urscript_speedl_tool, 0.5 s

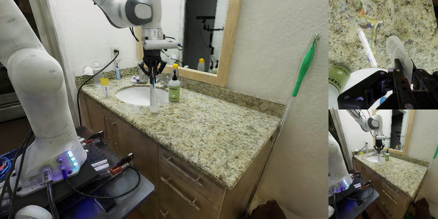R -52 211 736, 0 100 0, -92 0 -38, 14. Camera 382, 0 44 90, 100 -1 0

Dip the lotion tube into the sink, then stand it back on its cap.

speedl(in_tool([0.005, 0.002, 0.014, 0.00, -0.01, 0.00]), a=5)
rq_move(245)
